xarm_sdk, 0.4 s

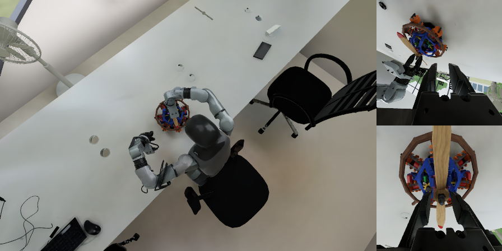R 326 -28 150, -1 3 -100, 43 90 3, 36. L 286 167 201, 37 -54 -76, 51 80 -32, 22. Camera -76 196 1235, 23 -20 -95, -68 -74 -1
right.set_servo_cartesian([326.4, -27.5, 149.8, 178.5, -1.4, 154.6])
right.set_gripper_position(375)
left.set_servo_cartesian([286.2, 166.9, 200.8, -156.8, 34.7, 161.0])
left.set_gripper_position(230)

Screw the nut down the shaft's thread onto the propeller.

right.set_servo_cartesian([326.4, -27.5, 149.8, 178.4, -1.3, 154.6])
right.set_gripper_position(411)
left.set_servo_cartesian([286.1, 166.7, 201.0, -156.7, 34.7, 161.0])
left.set_gripper_position(233)
